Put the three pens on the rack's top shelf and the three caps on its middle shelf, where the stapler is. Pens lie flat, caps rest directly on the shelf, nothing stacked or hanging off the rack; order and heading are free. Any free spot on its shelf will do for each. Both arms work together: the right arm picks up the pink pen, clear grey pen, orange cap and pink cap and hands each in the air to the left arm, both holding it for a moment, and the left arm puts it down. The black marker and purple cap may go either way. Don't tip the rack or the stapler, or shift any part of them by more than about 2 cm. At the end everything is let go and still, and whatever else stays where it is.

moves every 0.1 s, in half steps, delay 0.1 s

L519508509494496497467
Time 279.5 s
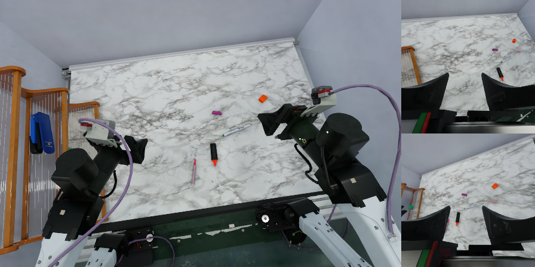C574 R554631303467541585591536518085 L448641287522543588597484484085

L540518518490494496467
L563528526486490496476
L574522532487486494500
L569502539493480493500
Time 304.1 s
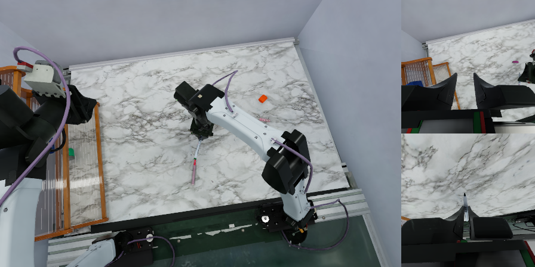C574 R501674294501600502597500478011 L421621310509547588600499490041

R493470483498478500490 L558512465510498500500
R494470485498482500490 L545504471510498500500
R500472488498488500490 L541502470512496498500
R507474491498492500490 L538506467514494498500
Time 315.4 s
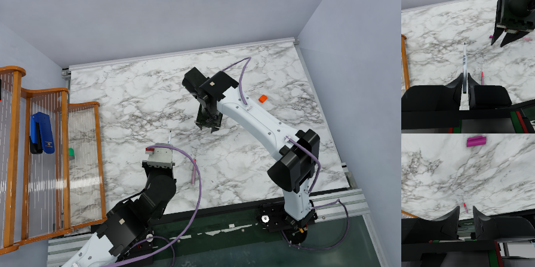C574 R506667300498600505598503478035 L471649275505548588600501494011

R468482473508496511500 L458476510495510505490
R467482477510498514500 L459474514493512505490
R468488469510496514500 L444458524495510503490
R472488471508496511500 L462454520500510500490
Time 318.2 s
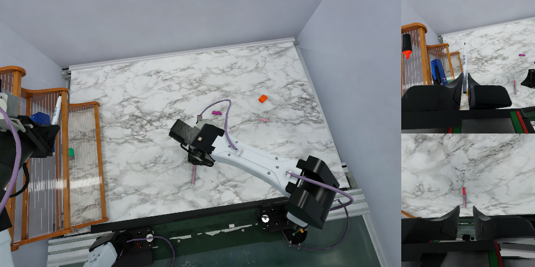C574 R498676272491599508599509493035 L405609288497547588600507500011

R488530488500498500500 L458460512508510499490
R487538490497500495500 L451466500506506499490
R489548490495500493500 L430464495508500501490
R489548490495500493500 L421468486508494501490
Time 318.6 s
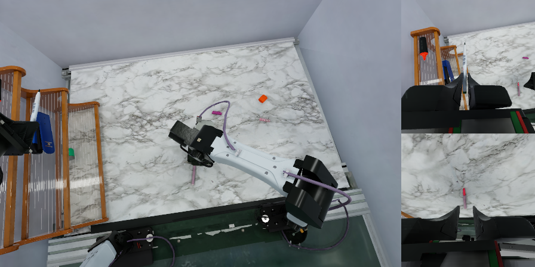C574 R498680271494600506600507493035 L395605287493546588600507504011

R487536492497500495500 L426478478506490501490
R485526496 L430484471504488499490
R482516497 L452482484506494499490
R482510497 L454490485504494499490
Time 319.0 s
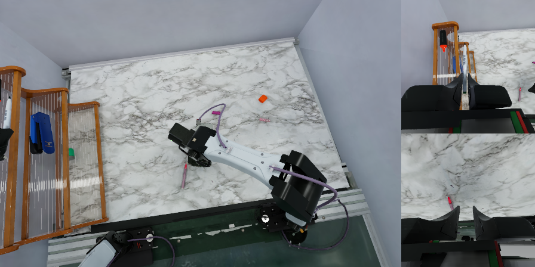C574 R499684271498600504600503492035 L382605281483547587598506516011

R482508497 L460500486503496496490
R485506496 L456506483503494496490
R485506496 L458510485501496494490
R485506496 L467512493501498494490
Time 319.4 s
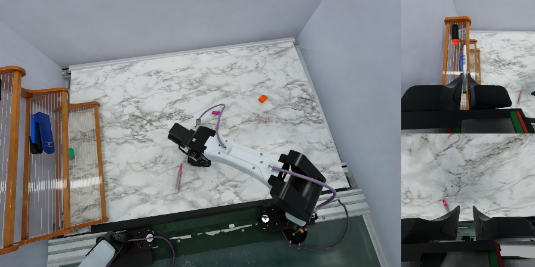C574 R498684271497600504600503492035 L376606276476547585597506524011

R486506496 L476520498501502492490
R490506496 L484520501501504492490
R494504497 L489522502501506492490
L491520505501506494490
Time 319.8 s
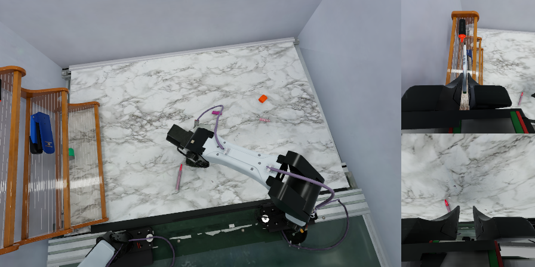C574 R497685271496600505600505493035 L372608274474549583596504528011

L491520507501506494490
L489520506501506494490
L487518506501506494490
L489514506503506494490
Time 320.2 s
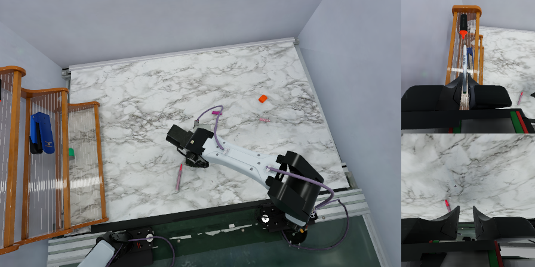C574 R496685271496600505600505492035 L371610273473551582596503529011

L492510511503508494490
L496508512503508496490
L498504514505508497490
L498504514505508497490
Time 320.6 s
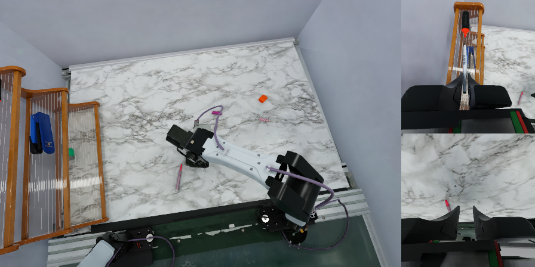C574 R496685271496600505600505492035 L371611272473551581595503530011

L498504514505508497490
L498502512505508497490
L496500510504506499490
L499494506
